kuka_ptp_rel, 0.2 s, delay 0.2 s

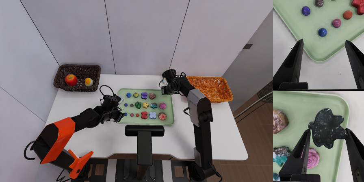R joints 21 127 -110 49 -8 16, 450 -180 70, 41 1 -91, 5 -100 2, 47. L joints -40 88 -53 12 4 0, 283 117 114, 52 -38 -77, -59 -81 -1, 60. Camera -111 29 900, 56 0 -83, 2 -100 2

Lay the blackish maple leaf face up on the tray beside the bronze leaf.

R: PTP_REL {A1 0.98, A2 0.86, A3 1.50, A4 -2.13, A5 -0.14, A6 0.44}
R: GRIP(0.8)
L: PTP_REL {A1 2.13, A2 -2.18, A3 2.08, A4 -0.90, A5 -0.39, A6 0.46}
L: GRIP(60.3)
